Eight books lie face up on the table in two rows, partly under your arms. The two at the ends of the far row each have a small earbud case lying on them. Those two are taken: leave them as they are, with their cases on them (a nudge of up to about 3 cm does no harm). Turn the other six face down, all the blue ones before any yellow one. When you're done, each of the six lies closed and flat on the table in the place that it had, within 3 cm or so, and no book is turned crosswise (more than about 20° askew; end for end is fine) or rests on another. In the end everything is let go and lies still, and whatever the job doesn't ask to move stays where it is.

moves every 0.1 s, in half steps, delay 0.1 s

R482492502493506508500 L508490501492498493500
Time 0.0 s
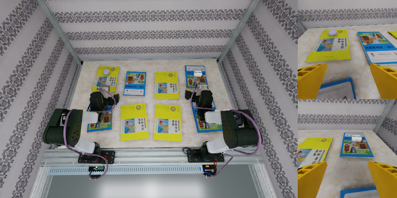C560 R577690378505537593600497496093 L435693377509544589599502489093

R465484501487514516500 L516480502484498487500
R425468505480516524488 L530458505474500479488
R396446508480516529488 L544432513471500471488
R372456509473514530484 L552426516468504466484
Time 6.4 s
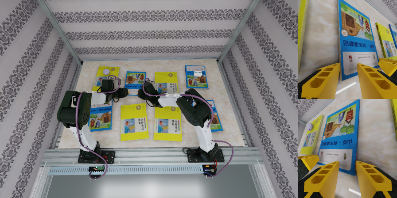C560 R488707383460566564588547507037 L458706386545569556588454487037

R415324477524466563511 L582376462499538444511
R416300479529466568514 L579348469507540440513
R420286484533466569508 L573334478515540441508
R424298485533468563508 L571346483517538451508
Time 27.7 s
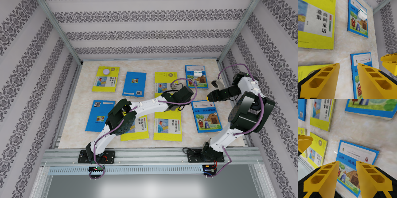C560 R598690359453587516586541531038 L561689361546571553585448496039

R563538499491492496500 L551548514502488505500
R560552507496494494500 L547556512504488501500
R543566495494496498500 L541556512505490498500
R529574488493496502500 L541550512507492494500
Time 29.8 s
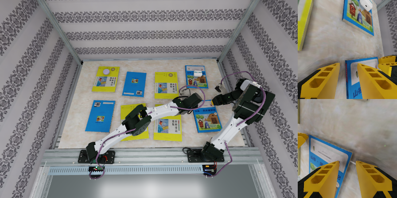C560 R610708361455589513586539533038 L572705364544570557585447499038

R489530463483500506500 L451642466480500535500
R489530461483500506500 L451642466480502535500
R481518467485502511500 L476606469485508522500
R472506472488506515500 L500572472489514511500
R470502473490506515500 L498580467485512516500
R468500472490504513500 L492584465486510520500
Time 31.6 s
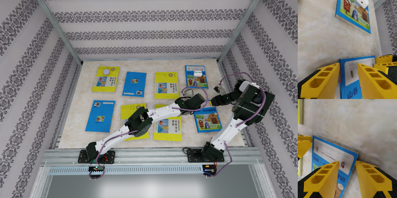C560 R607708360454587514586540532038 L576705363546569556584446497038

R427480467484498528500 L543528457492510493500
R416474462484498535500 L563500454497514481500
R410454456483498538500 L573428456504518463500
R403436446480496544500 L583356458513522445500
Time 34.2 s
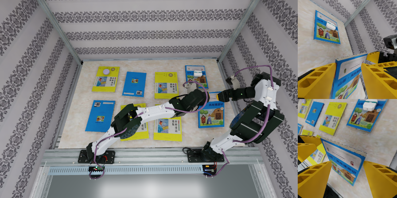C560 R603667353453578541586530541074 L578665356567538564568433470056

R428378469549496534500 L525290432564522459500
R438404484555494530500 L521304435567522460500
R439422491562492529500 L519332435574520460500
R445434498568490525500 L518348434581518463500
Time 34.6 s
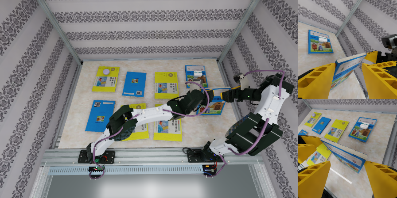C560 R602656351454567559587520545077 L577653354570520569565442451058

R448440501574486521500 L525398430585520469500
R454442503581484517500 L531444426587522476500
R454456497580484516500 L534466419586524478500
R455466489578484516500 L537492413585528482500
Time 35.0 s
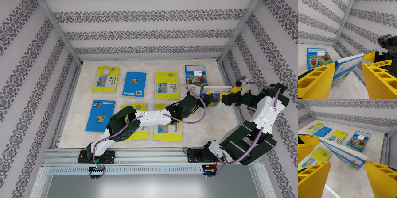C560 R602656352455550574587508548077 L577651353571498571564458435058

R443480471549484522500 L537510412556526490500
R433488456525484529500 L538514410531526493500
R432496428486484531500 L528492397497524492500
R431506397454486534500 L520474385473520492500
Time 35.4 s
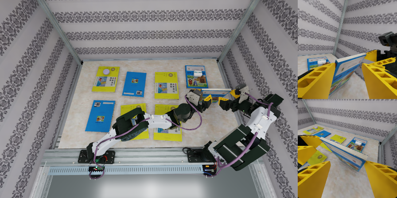C560 R602659348456538581587498549077 L577655350570483569564472428058

R428518372439486530500 L518490363456520491500
R426532361430484524500 L518502352447520492500
R417564345428486519500 L516524347442520488500
R410588335424488517500 L514542346439520486500
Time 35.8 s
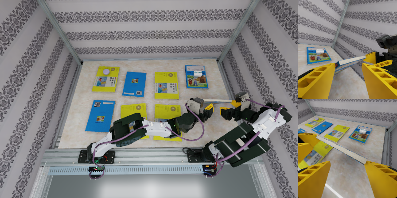C560 R602666332458558569588509547077 L576660333570497571563456436058

R418590360417492536500 L519562366434520487500
R426576389413496556500 L523568387430520487500
R428566420422496562493 L533570412426522486500
R424568431430500558493 L538582425423524487500
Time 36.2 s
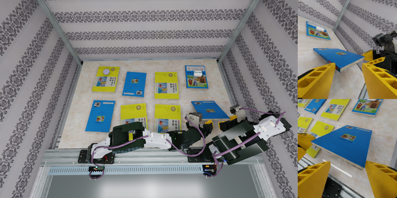C560 R602683317456576547588526539075 L576677318571520568563440451058

R426566443438498547484 L537580450426518490490
R429564450441498541487 L539576466428514493490
R429554457445500541478 L542564476435508502486
R424546459449502542484 L542552482442502511491
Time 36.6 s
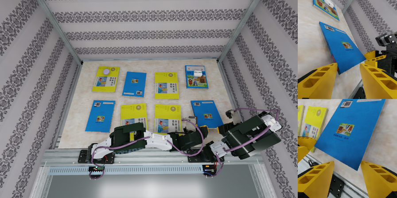C560 R604697314455584530588535532053 L575693316567543560568433472045

R416530456457504543488 L544530481455502510493
R407518452460504547495 L545516479466502504500
R404508453464504546495 L545508479474504500500
R404502453467502545500 L549504481478504496500
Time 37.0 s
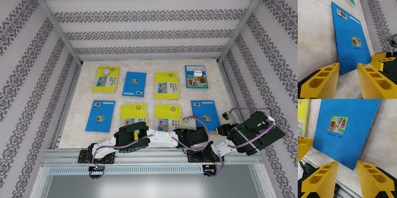C560 R605706313457587523589537527040 L575703317556562555579441485039

R404494455471502547500 L552492482482506491500
R399486456472500549500 L554484483485506483500
R399484456474500550500 L552480482487508480500
R399482456475500548500 L552480482487508478500
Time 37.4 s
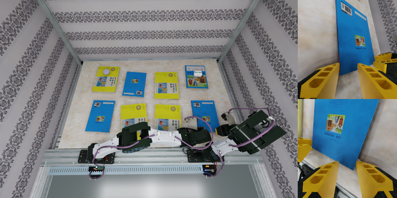C560 R605708313458588521589537525039 L575705317552566554583445488039

R399480456475498548500 L552480482487508478500
R401478456476498549500 L552480482490508477500
R401478456476498549500 L552480482490508477500
R399478456476498549500 L552480482490508477500
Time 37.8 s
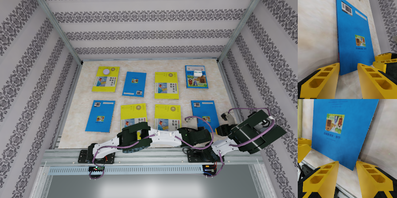C560 R605708313457588521589537525039 L575705317551567554583446488039

R400480454475500548500 L552480482490508477500
R400478454475500548500 L552480482490508477500
R427480462480498539500 L537458489493506476500
R453482471486496529500 L522436498495502474500
R468482472486498525500 L504446506497500481500
R482482476487498521500 L486456514499498491500
R480458486488500519500 L484436518501500496500
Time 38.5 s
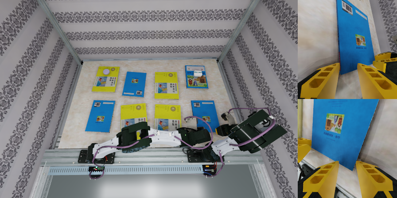C560 R605708313456588520589539525039 L574705316552567553583445488038

R482434497489504517500 L489416523502502501500
R479412515491508518500 L487398538
R472398528493510519500 L486388552503504503500
R453396548498516521500 L466394568504504501500
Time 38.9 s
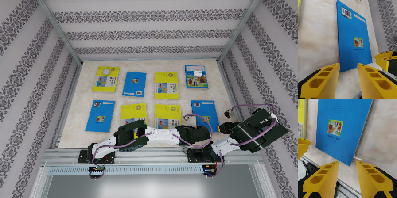C560 R608701316457588519589539523039 L572698319552568552583446488038

R436398563501524524500 L447406574505506504500
R408412586509532525500 L421408585508508501500
R391424605516538526500 L405414593511510500500
R383434626523540524500 L391430605512510498500
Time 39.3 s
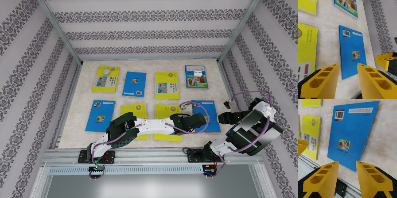C560 R601691328456586526590539520039 L564688330551568552584447487038

R385446637527542524500 L395432613515510495500
R383462654530546523500 L389446622517512496500
R386468668536550518500 L385456627517516494500
R382488668533548520500 L383470628517516496500
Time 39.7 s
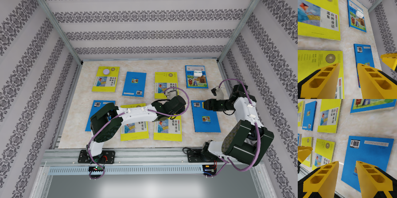C560 R581685348456580541590541516039 L543685350548569554586450486038

R384500667532548517500 L382476630519514497500
R409514638526540515500 L406506607515512500500
R429528609522532511500 L426534585510510502500
R455534581520526508500 L454542561509510499500
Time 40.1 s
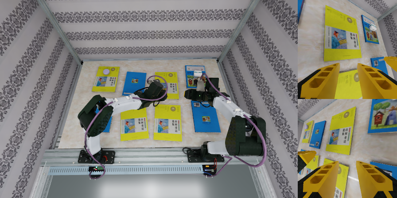C560 R557690370456571555588547510039 L517690373544569557588454487038

R467538567520520504500 L469552550510510497500
R476548549516514502500 L482564536507508498500
R479554537513510501500 L480568529505506498500
R489548523508508501500 L489554522505504498500
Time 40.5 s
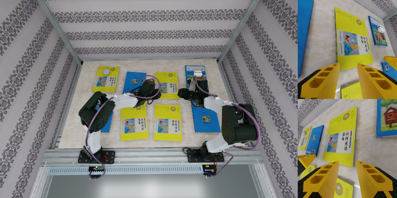C560 R552700376459568560588548506039 L512700378544569557588455486038

R492540514506506500500 L497542514505504498500
R496526509506504500500 L504532510505504498500
R497524507505504498500 L505528509505502498500
R499524502501504498500 L502530505503502499500
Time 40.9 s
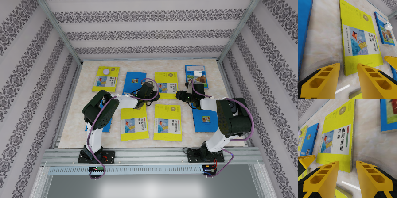C560 R552705377459568561588548505039 L511705379544569557588455486038

R499526497 L500532500500502500500
R504536484491504496500 L490552487493502508500
R508546475485504494500 L478574474484502513500
R510556465479504494500 L471588465478502517500
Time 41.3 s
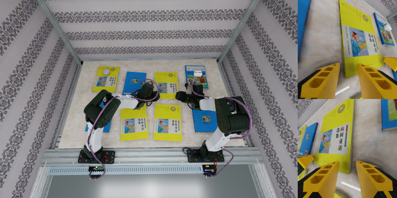C560 R551707377459568561588548505039 L512705379545568558588454485038

R511566457475504492500 L466600456474502522500
R511564457475504492500 L466600456474502522500
R511564457475504492500 L466600456474502522500
R511564457475504492500 L463600457474502522500
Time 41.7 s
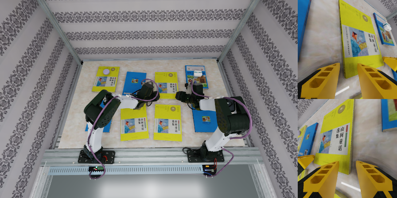C560 R551707377459567562588548505038 L512705379545568558588454485038

R511564457472504493500 L465600458474502522500
R511564457472504493500 L465600458474502522500
R511564457472504493500 L466600456474502522500
R511564457472504493500 L466600456474502522500
R511564457473504492500 L466600456474502522500
R501538470483502495500 L481572467480502513500
R493512484490500498500 L498544478486502507500
R490514487490500498500 L501548477486502509500
R487514490492500499500 L502554479486500509500
R486516492492500499500 L504554478486500509500
R484518496494502500500 L507556477483502510500
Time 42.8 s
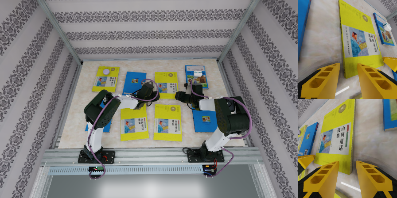C560 R550707376459567562588548506038 L512705379545568558588454485038

R486518499494502500500 L507556477483502510500
R487520499494502500500 L508556475483502510500
R487520499494502500500 L507558472483502510500
R487520499494502500500 L508558473481502510500
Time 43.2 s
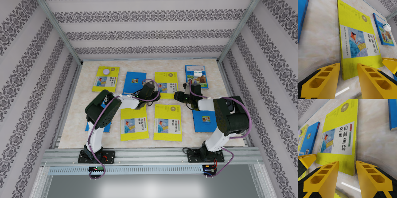C560 R548707377458567562587548507038 L513705380545567559588455485038

R482518497493500502500 L514554471482504508500
R476514495492496503500 L519550469483506506500
R468510494494492504500 L528542466485510500500
R457504494494488509500 L542532465486514497500
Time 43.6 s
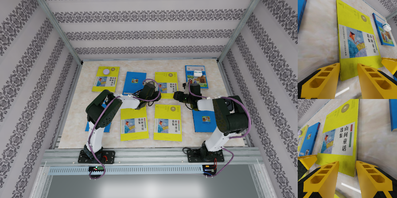C560 R548707377459566563588548506038 L514705380545567559588455485038

R447494494497484512500 L561512466489518489500
R435484496500480515500 L578494466494522483500
R433456491501474524500 L586448463502528468500
R431430485501470535500 L593402461507532455500
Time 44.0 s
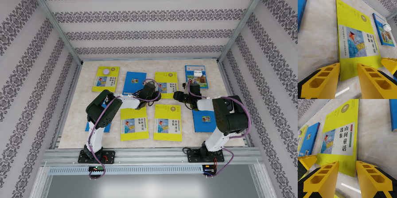C560 R548707377460567563588548506038 L514705380545567559588455485038

R428400482503466542510 L590370463511536446510
R425370479505464552510 L588338464516538438510
R429346485514464553513 L583314469520538433513
R431330494522464554508 L581298474525538432508
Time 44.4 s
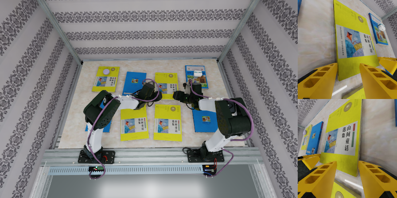C560 R546703375453566559583555506050 L515702377551565557584449483050

R437340501525466546507 L578308477527536438508
R441356502528468539500 L573326478527534444500
R441386496522468532500 L573356473524532451500
R441406492519470527500 L572378470521532459500
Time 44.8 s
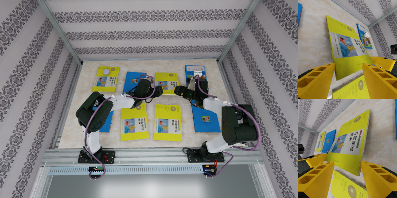C560 R546690376445556562576564511060 L516688379560554559576439478060

R441416492518470526500 L571386468520532461500
R439418491516470524500 L571388468519532462500
R439418491518470524500 L572388466519532462500
R439418491518470524500 L572388466519530462500
R441418492518470524500 L571388468519530462500
R439418491518470524500 L571388468519530462500
R441400487520468525500 L571366468530530462500
R440382483522468526500 L568342469540530464500
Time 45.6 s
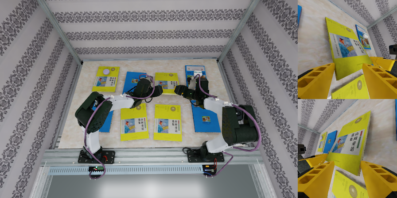C560 R546689376444556562576564511060 L516688379560554559576439478060

R442348479526466527500 L569310463549530463500
R442320477531466530500 L568284458558530463500
R444300473534464528500 L571254451566532459500
R446294468535464527500 L574238443567534460500
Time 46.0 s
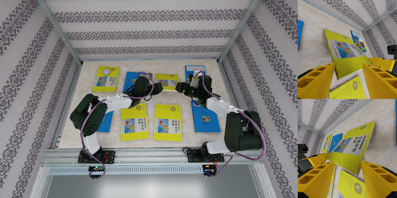C560 R546674376441549565573566517060 L515674380562543565574439470060

R448306464531464525500 L573262436559536465500
R447318460527464524500 L570286433548538472500
R446356457513464522500 L571318436526540474500
R444388456498466521500 L570344433508540475500
